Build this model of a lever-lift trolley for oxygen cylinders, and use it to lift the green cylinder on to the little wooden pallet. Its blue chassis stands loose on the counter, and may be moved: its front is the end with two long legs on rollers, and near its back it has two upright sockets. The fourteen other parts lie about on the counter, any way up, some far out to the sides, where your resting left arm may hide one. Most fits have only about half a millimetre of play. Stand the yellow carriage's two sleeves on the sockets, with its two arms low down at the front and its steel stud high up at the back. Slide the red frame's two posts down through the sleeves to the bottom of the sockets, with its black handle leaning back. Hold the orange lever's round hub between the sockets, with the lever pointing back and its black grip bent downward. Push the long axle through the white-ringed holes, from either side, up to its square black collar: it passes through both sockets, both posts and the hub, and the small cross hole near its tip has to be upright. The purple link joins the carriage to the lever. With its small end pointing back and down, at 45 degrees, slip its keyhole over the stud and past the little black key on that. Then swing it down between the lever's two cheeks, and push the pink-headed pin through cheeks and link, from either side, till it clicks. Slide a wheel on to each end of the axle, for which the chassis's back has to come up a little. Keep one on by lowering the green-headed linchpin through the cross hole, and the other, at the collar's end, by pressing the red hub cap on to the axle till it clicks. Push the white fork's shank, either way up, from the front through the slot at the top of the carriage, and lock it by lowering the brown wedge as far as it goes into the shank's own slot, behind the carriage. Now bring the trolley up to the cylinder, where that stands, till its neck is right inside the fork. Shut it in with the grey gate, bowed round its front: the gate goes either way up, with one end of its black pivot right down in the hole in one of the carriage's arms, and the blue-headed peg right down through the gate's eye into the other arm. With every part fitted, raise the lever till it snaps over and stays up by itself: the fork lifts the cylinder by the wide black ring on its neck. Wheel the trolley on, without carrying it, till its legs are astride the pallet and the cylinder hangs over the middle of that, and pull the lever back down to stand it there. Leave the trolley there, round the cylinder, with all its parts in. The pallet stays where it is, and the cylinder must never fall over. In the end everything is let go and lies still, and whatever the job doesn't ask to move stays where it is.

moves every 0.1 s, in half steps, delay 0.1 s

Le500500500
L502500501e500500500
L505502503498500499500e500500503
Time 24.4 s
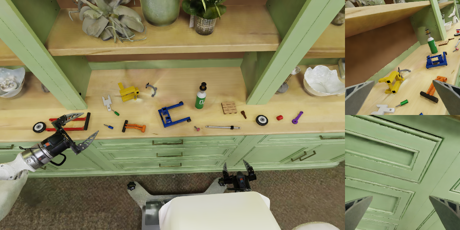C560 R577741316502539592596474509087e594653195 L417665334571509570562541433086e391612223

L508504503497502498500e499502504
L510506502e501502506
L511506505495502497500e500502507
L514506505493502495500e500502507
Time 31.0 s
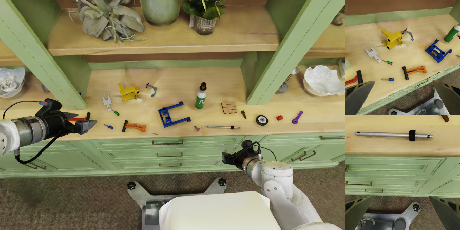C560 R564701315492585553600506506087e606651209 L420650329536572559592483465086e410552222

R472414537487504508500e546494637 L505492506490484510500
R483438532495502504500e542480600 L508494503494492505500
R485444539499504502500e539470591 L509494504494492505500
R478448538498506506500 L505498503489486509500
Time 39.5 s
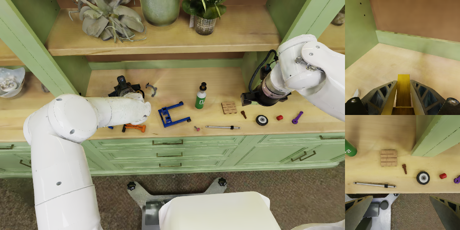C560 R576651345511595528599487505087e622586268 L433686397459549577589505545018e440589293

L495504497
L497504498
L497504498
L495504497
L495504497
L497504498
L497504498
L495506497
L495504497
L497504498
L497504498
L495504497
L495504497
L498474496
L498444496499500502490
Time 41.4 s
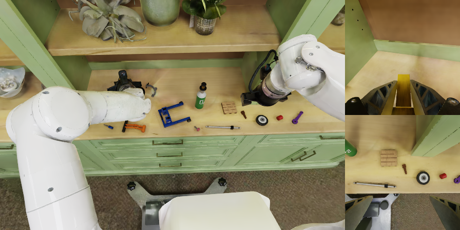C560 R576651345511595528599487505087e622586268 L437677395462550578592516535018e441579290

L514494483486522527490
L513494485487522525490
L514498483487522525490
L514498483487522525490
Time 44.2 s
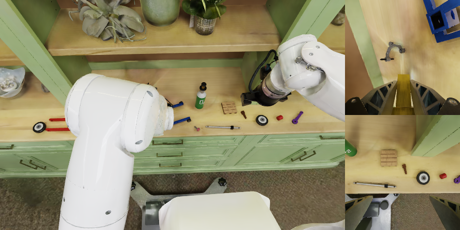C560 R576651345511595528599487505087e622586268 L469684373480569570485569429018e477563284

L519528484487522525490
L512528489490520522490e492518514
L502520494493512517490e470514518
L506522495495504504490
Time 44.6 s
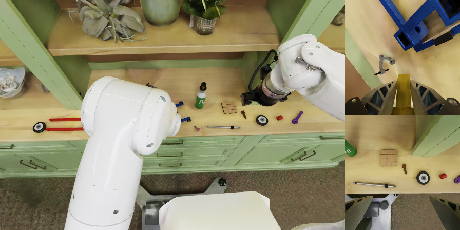C560 R576651345511595528599487505087e622586268 L473689370479571567463558428018e480565285

L504524498
L498522499
L496518499e470518515
L493516500e464518516
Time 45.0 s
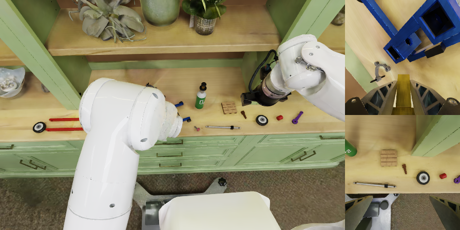C560 R576651345511595528599487505087e622586268 L474693369479571567461557427018e477568287

L498518499
L500516500499500502490
L499512502
L497508500e485508507
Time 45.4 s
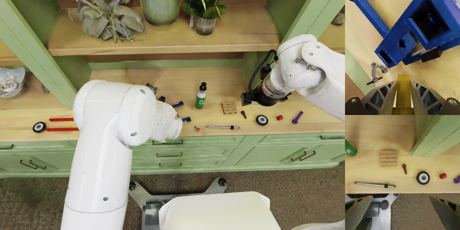C560 R576651345511595528599487505087e622586268 L474696369480572566461556427018e474571289

L494502501e482504505
hold
hold
hold
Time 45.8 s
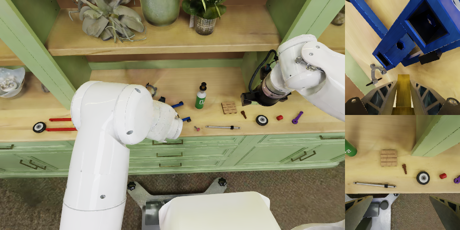C560 R576651345511595528599487505087e622586268 L474696369479572566461556427018e473572290

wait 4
L498504499
L497510500
L497512500501500498490
L496510502
L494510501
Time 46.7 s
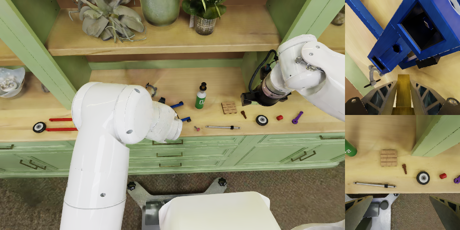C560 R576651345511595528599487505087e622586268 L474698369480572567461557427018e472573291

L494510501e484510506
L493508503e481510506
L500508500
L503504500
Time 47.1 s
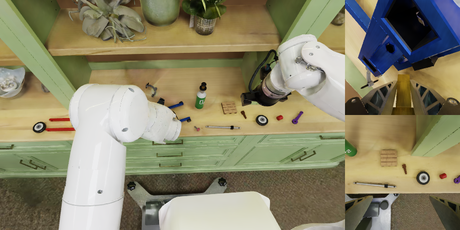C560 R576651345511595528599487505087e622586268 L473700369479572567461557427018e470575292

hold
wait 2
L500500500501500498514
L500500500501500498513
L500502497498500499510
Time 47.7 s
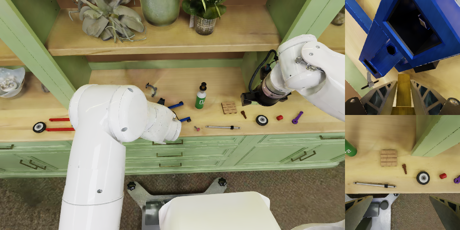C560 R576651345511595528599487505087e622586268 L473699370480571567462557428028e469575292

L501502496
hold
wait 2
L501490491
L504480483
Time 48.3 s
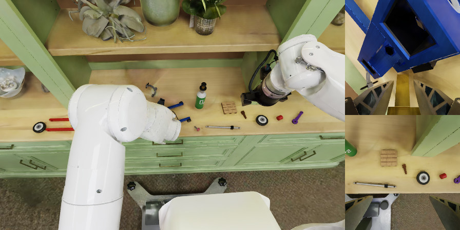C560 R576651345511595528599487505087e622586268 L473700369480572567462557427029e469575292

L508468474
L512462469
L509476480
L505492493
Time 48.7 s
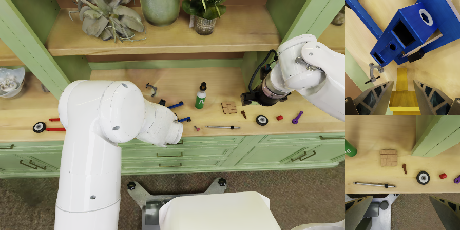C560 R576651345511595528599487505087e622586268 L475694364480572566462557427029e469569289

hold
hold
hold
L492490497502494487540
L487480494502488472540
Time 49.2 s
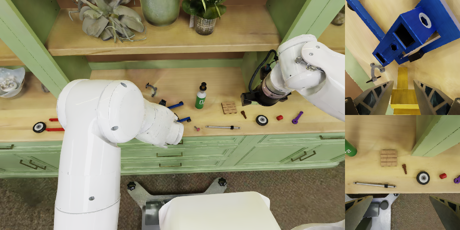C560 R576651345511595528599487505087e622586268 L475693363481572567463558427036e467568289

L480476493501484467540
L483476493500484466525
L483480493500484466513
L482482495501484467500
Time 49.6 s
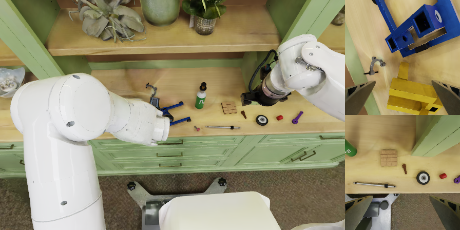C560 R576651345511595528599487505087e622586268 L473689362492575565485564425084e454564286

L479488492501484467500
L476490493501484467500
L470492491500484468500
L470494491498484467500
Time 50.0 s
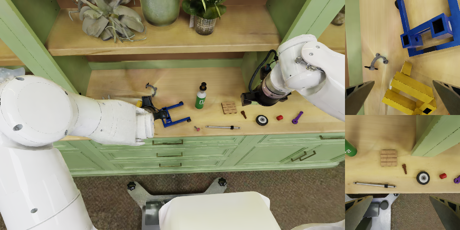C560 R576651345511595528599487505087e622586268 L471686361505575566509565425086e440563282

L471496492498484467500
L472496491500482468500
L474498489500484468500
L474500489498484467500
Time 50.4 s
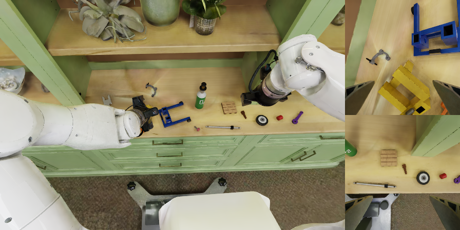C560 R576651345511595528599487505087e622586268 L468684359518572568536559428086e425565275

L471502489498484467500
L474504489498484467500
L472506488498484467500
L473508486498484467500
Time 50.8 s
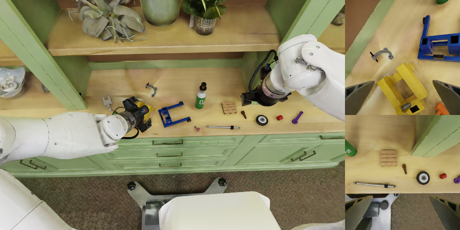C560 R576651345511595528599487505087e622586268 L465683358528566570556548433086e415570269

L471512485497484469500
L473512486497484469500
L474514489498482467500
L473516486498482467500
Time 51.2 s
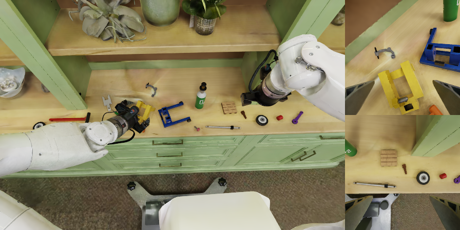C560 R576651345511595528599487505087e622586268 L462683357535559573571534439086e407576263

L474520484497484466500
L473522486497484466500
L474524489498484467500
L480522491498486467500
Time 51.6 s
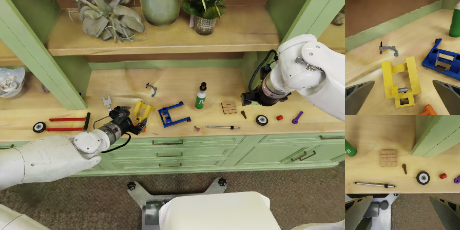C560 R576651345511595528599487505087e622586268 L458685355541548578585512448086e401584258

L492522501499490480500
L499520509499494492500
L506512512
L505510511500500497500
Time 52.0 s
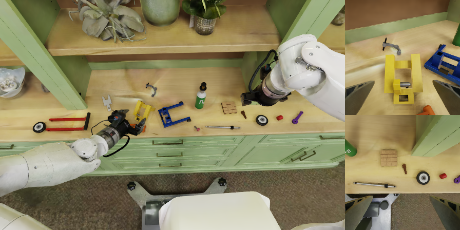C560 R576651345511595528599487505087e622586268 L457688356541545579588503453086e400590259

L506510512501500496500
L506512509
L506512509500498497500
L504508505
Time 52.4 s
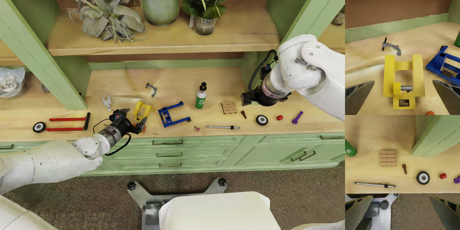C560 R576651345511595528599487505087e622586268 L458690358542543580589500454086e401591261

L502504501
hold
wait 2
L509510516
L515518527
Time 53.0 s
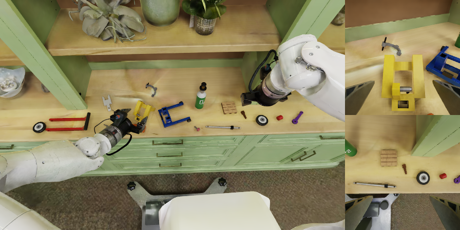C560 R576651345511595528599487505087e622586268 L458691359542543580589500454086e401592262

L516518526
L512516521
L512512518
L511510512
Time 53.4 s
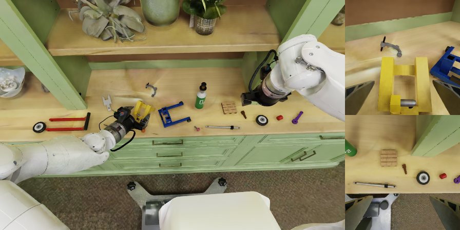C560 R576651345511595528599487505087e622586268 L461694364541543580589500454086e405594268

L509510511
L505508506
L507506507
L506506509
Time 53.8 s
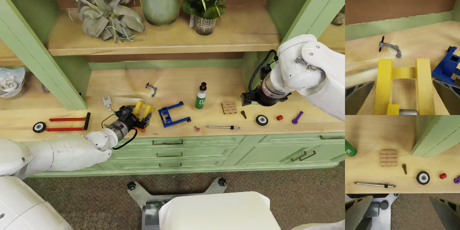C560 R576651345511595528599487505087e622586268 L462695366541543580589500454086e406596270

L508506510
L505504506500502500460
L504502501500502500460
L501502498500500500460
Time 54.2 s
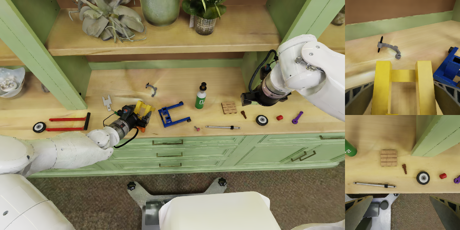C560 R576651345511595528599487505087e622586268 L463696368542543580589500453071e407596271

L501502498500500500460
L501502498500500500460
L501502498498500499460
hold
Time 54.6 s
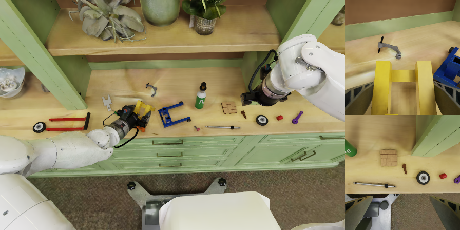C560 R576651345511595528599487505087e622586268 L463696368542543580589500454071e407596271

hold
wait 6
R473516493500494507500 L501476498
R448530488501488516500 L501448498
R456530486501490513500 L498446503504500501490
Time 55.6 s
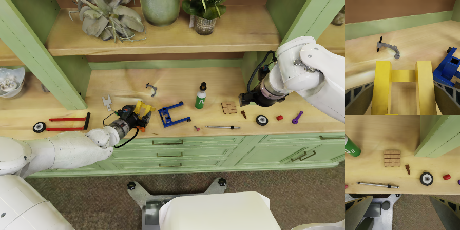C560 R573653345507595529599490508087e622586268 L464693367542544579589499454071e407595270

R458530487501492513500 L497464505510506507490
R445534488502488518500e508502489 L500480500510510514490
R438540484501486520500e508506489 L500478503511510515490
R469526488500494510500 L503484502509506508490
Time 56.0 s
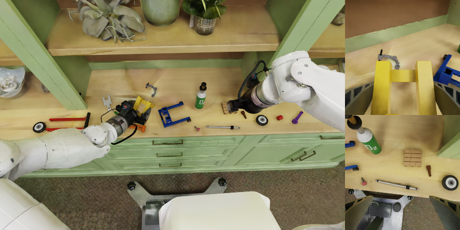C560 R562659343493595530599502516087e624589267 L464686368543542580586507449071e406591268

R466526489499492512500 L502492501508506510490
R449532489503488517500 L504494501511510515490
R439542482501486520500 L505490503515512517490
R463528486499492512500 L500496503509508508490
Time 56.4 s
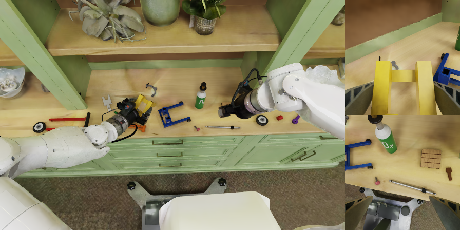C560 R551666341478593531596514525087e625592265 L466684368545540580580520444071e407589269

R465526488499494512500 L499494504509508508490
R448530488503490517500 L500494503512510514490
R440542480501486520500 L503492502515512517490
R466528486499492512500 L500494503509506511490
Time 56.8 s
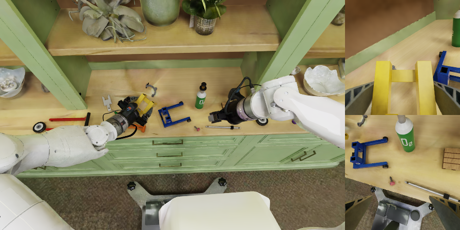C560 R541672339466589530591524532087e625595265 L467683368548538579574531440071e408588271

R465526488500494510500 L500494503510506510490
R448532488503490517500 L503492502512510514490
R436542480501486520500 L503494502513512516490
R467530484498492510500 L500494503509506508490
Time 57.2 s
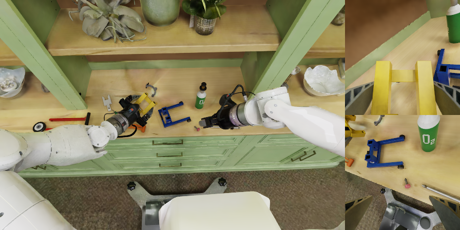C560 R533676337456585530587532538087e625598266 L468682369549536579568540439071e409588272

R468530487498492510500 L500494503510506510490
R451532490503488517500 L502494501514510515490
R439544482501486520500 L503494502513512516490
R468530487498494510500 L499496502509506508490
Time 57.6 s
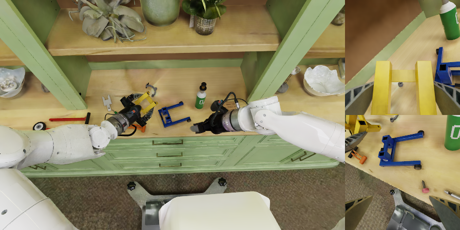C560 R521683335443578526578542546087e623602268 L469681369552534578559552438071e411587273

R469530488499494509500 L500494503510506510490
R451532490503490517500 L503496500512510514490
R442544482501486520500 L503496500513510516490
R469532488499492509500 L504494501518512520490
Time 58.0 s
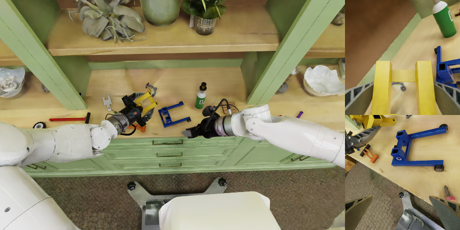C560 R513687333435572523571548551087e621605271 L470680369554532578552561439071e412586274

R493516495 L509492501521516522490
L507492500523518523490
L507496497522518525490
L508496496520516524490
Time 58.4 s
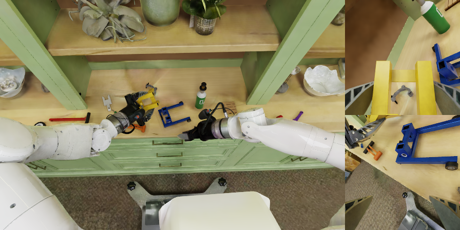C560 R511690332433571521569550553087e620607273 L472678369558529576534577445071e414586276

L509494497521518522490
L508492499523518523490
L507494497523516523490
L509494494521518522490
